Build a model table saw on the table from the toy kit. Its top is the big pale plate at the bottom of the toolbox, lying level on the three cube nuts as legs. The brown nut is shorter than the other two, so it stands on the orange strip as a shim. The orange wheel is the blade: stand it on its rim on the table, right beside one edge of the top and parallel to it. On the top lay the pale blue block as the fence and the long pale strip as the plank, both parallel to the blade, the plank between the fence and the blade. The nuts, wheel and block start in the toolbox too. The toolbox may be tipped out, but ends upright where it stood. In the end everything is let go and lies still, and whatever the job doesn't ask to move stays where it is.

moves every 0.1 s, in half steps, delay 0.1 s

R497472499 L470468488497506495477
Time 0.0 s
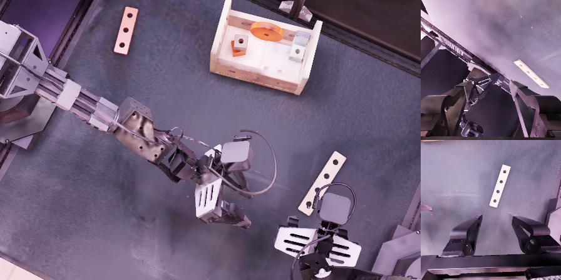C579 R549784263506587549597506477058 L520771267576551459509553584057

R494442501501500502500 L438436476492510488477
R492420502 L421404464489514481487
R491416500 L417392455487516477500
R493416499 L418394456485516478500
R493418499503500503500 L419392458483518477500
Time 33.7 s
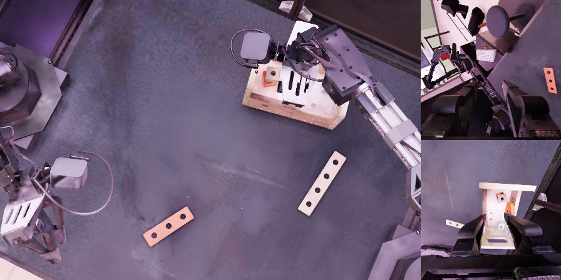C579 R537769331483599503519500598040 L440737248544561434498574567035

R479514558
R484514556
R495508533
R505500515
R506498508
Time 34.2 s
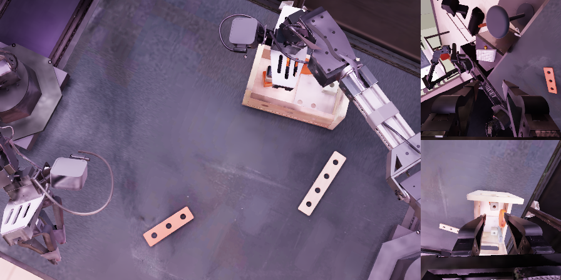C579 R532772339483599502516501599040 L440737248544561434498574567035

R507498506
R509498505
R507498506
R503498503
hold
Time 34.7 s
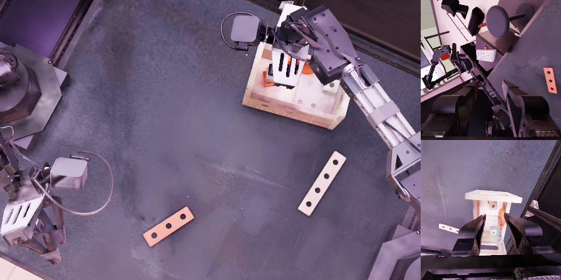C579 R533772340483599502517501599040 L440737248544561434498574567035

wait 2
R502512499
R503524497
R504534494
R506540493
R505542491497498497500
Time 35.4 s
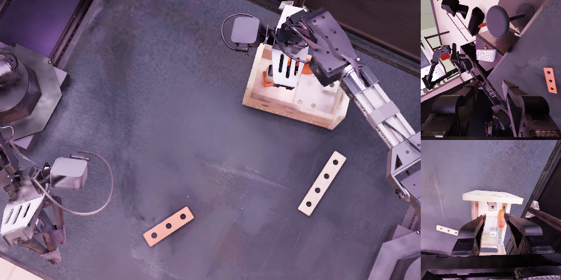C579 R533774340483598503517500599040 L440737248544561434498574567035

R507544490
R507546490
R507534490
R505534491
R506538493
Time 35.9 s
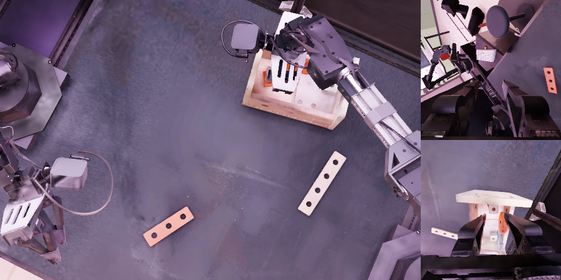C579 R533781340483599503516500599040 L440737248544561434498574567035

R506544493
R505546491
R506546493496502500500
R506546493
R506534493
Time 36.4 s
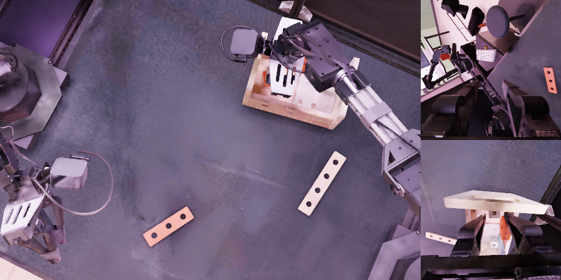C579 R533788340483598503516500599040 L440737248544561434498574567035

R507528492
R507526490
R505522491
R505518491
R504510494
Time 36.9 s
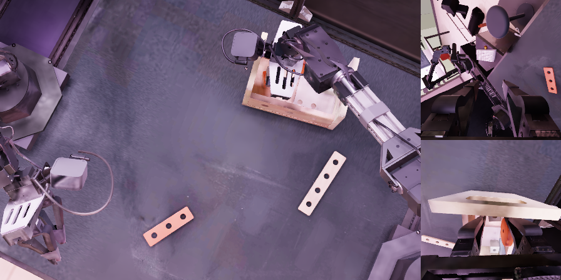C579 R533791340483598503517500599040 L440737248544561434498574567035

R503506497499500498500
R503506497499500498477
R501506497499500498477
R501506497499500498487
R501504497500500500490
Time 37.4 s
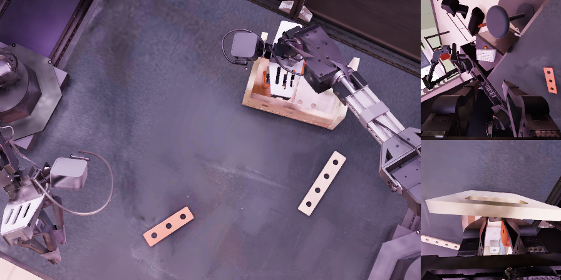C579 R534792340483598502517500599028 L440737248544561434498574567035

R502504499500500500490
R501506497499500498490
R499460498
R501416502500500500490
R495384504
R496366506506502504490
R477374475506488504490
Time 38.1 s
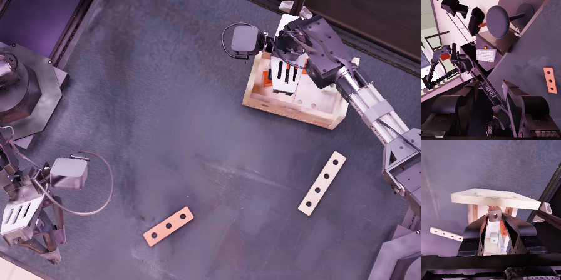C579 R534781339484599501516502599028 L440737248544561434498574567035

R460384442503474503490
R442392419503462503490
R434398410502458504490
R454428440502474504490
R478456473502488504490
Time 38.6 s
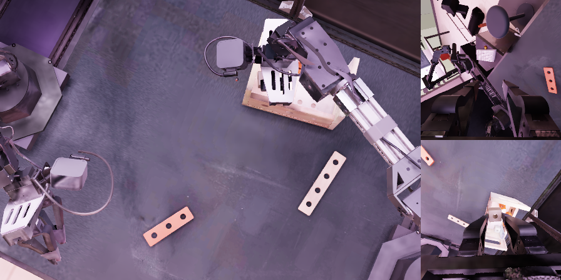C579 R525761327484599497496502600028 L440737248544561434498574567035

R496476495
R498480501
R498482501
R498482501
R498486501
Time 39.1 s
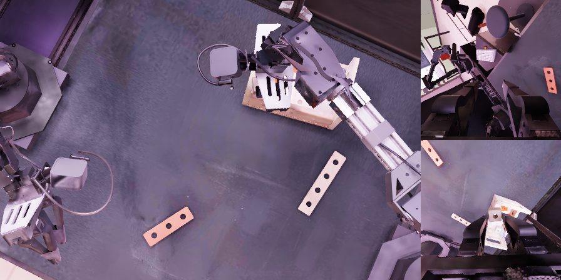C579 R524759324484599497492502600028 L440737248544561434498574567035

R499490503
R501494502
hold
hold
hold
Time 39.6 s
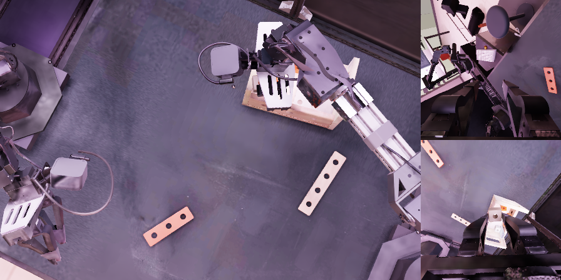C579 R524757325483598498492501600028 L440737248544561434498574567035

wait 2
R483510488500496500490
R443538454500486500490
R393576402500470500490
R352614337499456498490
R342642289497446497490
R401608348496464495490
R425608343497466495490
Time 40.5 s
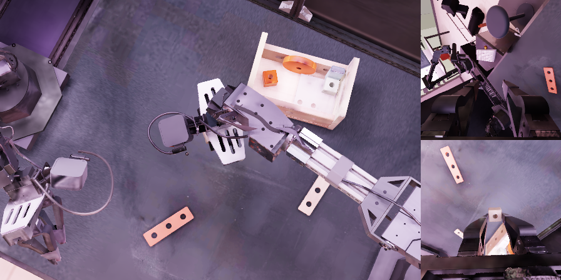C579 R498772299481598495467498594028 L440737248544561434498574567035

R442616337497466495490
R449620319499462494490
R468590351499470494490
R495556423497486495490
R510536480497498493490
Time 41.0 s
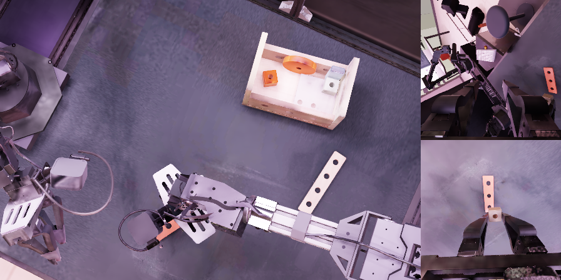C579 R485788267482598491444497583028 L440737248544561434498574567035

R513528500497502493490
R513528500499502494490
R512524497
R512524497
R509518496
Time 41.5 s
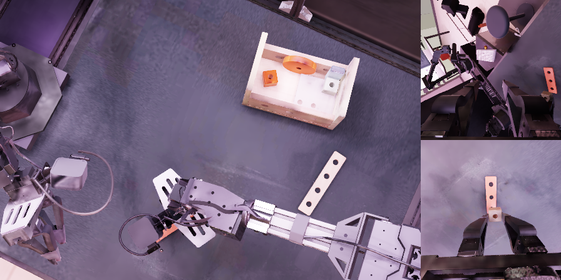C579 R485790266483598491444498583028 L440737248544561434498574567035

R506512499
R504506498
R502504499
hold
hold
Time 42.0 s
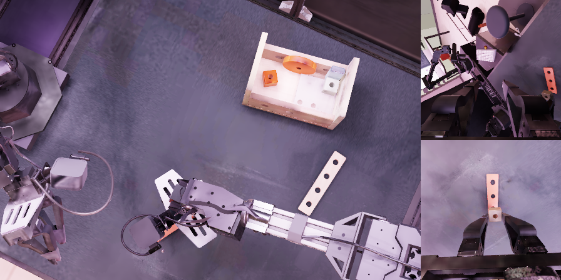C579 R486792266485598491445499583028 L440737248544561434498574567035

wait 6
R502512499
R504522498
R504532500500502500490
R503534501
R502522499
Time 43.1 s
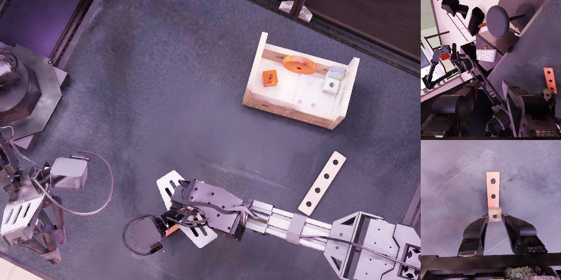C579 R487796266485598491445499584028 L440737248544561434498574567035

R500516500
R500514500
R500512500
R500508500
hold
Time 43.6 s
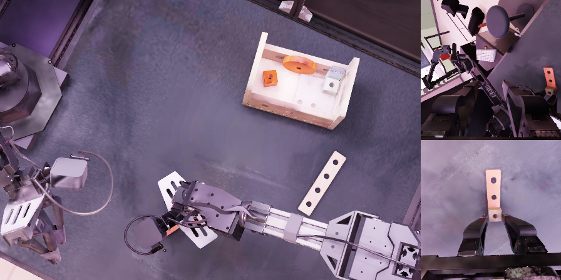C579 R487799266485598491446499584028 L440737248544561434498574567035

hold
R500500500500500500514
R500500500500500500512
R500500500500500500508
hold
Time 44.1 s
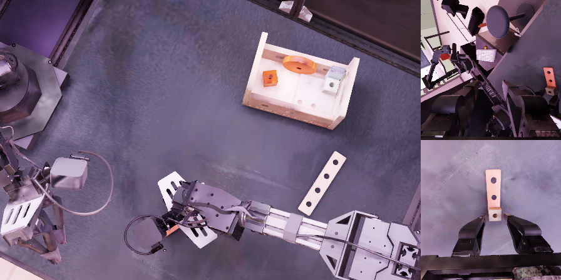C579 R487800266485598491446499584038 L440737248544561434498574567035

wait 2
R496454502499500503500
R489408505
R485374507503500505500
R485360507503500507500
R514376535504514509500
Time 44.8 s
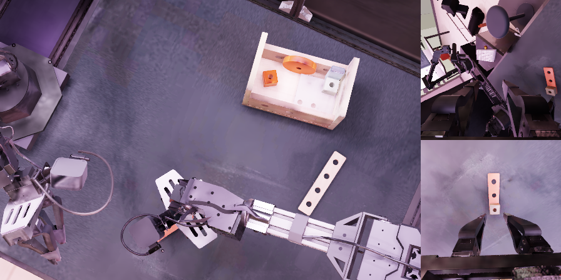C579 R487788265486599490445501584038 L440737248544561434498574567035

R538392564502528510500
R550396589504538514500
R557402599504540514500
R556404593503540512500
R555406589503538512500
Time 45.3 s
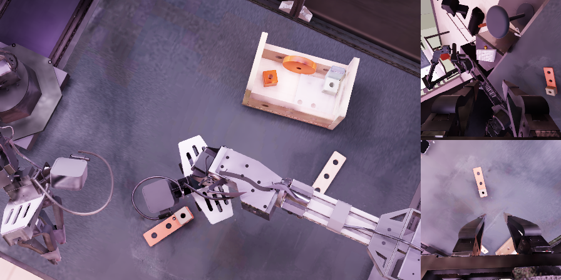C579 R495767279478597495465496593038 L440737248544561434498574567035

R536436558503524507500
R514460531503512505500
R499476507
R495478503
R495478504504502505500
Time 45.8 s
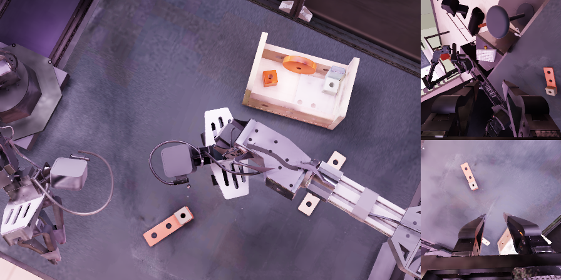C579 R501760288476597499478496597038 L440737248544561434498574567035

R495478504504502505500
R495484503
R494490501
R496496500
hold
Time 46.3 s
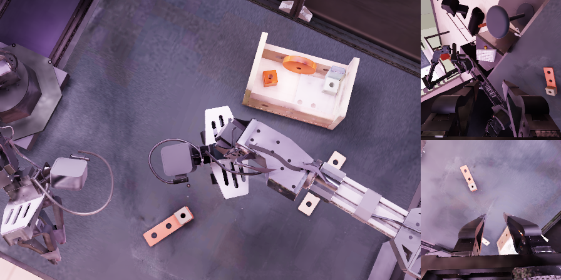C579 R501758289474597500479494597038 L440737248544561434498574567035

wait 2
R505502515
R519510555498504501500
R542522610498510501500
R574540664497516499500
R603550693497518497500
R622554690497518499500
